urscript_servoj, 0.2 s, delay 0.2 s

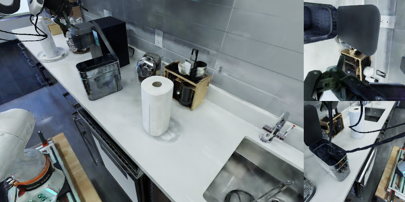R joints -34 -59 53 -122 31 127 106, 453 308 457, 74 -5 -67, 66 -6 75, 88. Camera 163 -527 698, 48 56 -68, 76 -65 0
servoj([-0.5970, -1.0312, 0.9174, -2.1301, 0.5431, 2.2243, 1.8461])
rq_move(0)

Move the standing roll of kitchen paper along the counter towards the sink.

servoj([-0.5872, -0.9921, 0.8689, -2.1609, 0.5359, 2.1857, 1.7810])
rq_move(2)
